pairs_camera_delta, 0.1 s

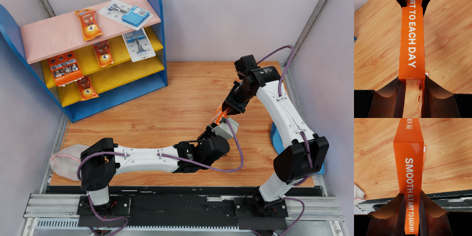R 184 -29 875, -20 24 95, 82 57 3, 17. L 131 49 864, 37 -58 73, 82 58 4, 17. Camera 965, -2 -51 -86

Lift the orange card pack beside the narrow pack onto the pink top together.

R: position x=-57 y=-29 z=-23 rotation rx=+5.3 ry=-11.1 rz=+3.6 grip=-17 | L: position x=-56 y=-28 z=-24 rotation rx=+5.0 ry=-11.0 rz=+4.0 grip=-17
